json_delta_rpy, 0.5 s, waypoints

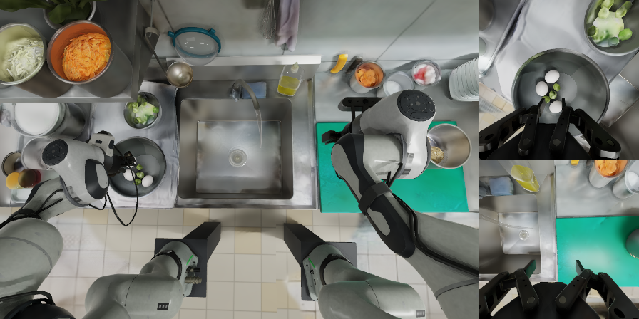R 456 -302 240, 0 1 -100, 0 -100 -1, 88. L 376 488 131, -1 1 -100, 59 -81 -1, 41. Camera 299 0 1018, 12 5 -99, 1 -100 -5

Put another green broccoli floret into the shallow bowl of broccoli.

{"right": {"position": {"x": -0.2, "y": 0.0, "z": 0.1}, "rotation": {"roll": -0.1, "pitch": 0.0, "yaw": 0.0}}, "left": {"position": {"x": 3.8, "y": 6.5, "z": -44.4}, "rotation": {"roll": -0.3, "pitch": -0.5, "yaw": -0.1}, "grip": 0.46}}
